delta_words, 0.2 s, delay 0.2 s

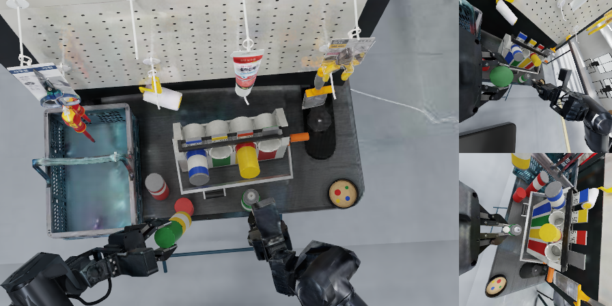R 65 1455 186, -20 76 61, 95 0 31, 15. L -134 1337 133, 68 63 38, 22 32 -92, 44. Camera 1603, 0 97 22, 100 0 0

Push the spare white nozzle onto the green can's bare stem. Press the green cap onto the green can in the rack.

R left 7 up 1 away 27 tipaway 0 close 15 L right 0 close 44
